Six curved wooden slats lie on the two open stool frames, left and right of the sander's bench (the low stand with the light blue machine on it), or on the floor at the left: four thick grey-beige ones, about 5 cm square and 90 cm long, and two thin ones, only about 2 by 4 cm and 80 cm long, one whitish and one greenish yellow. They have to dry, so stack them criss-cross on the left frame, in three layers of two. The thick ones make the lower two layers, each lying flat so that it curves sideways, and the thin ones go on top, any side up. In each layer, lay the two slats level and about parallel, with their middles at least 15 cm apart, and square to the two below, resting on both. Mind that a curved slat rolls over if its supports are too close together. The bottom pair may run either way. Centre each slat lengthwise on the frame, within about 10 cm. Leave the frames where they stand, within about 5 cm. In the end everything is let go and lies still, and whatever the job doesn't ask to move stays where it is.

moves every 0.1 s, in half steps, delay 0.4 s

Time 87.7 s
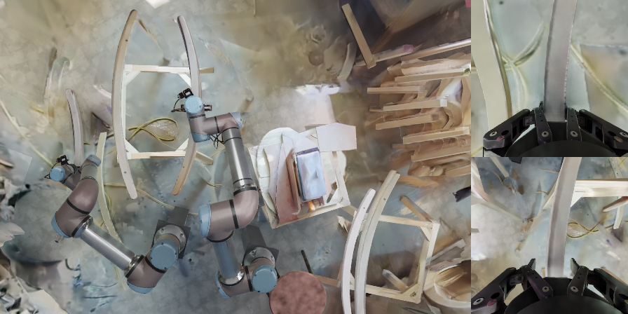C595 R477960276500600500400500502079 L292999193500600500401500512043

R498456502 L501348512
R498472502 L503374512
R498482502 L505400514
R498488502 L503432512
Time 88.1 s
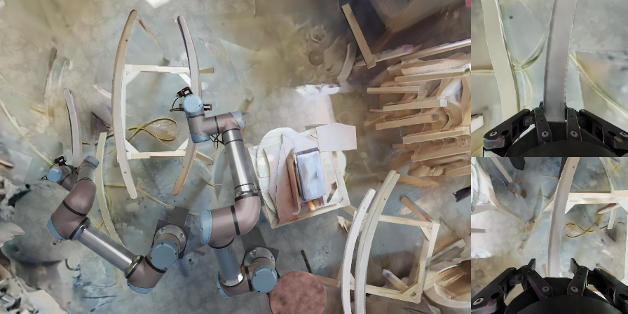C595 R477945276500600500400500502079 L292999193500600500401500512043

R498494500 L501456508
L498472506
L498482506
R498504500 L498488506
